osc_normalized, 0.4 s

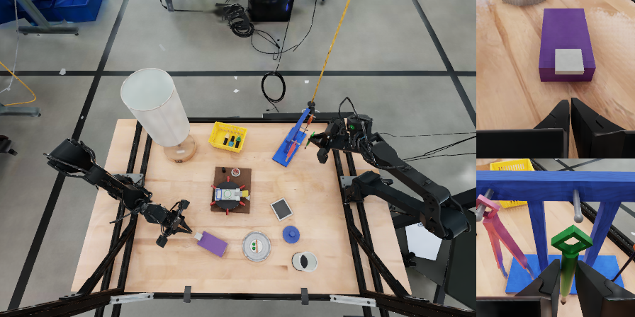R 189 -277 154, 45 71 -54, 84 -54 0, 10. L -149 200 33, -36 -73 -58, -90 44 1, 0. Camera -253 6 932, 41 1 -91, 1 -100 -1

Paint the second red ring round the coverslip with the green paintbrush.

[0.046, 0.008, -0.025, -0.004, 0.012, -0.013, 1.00, 0.001, 0.002, -0.002, 0.003, -0.003, 0.000, 1.00]
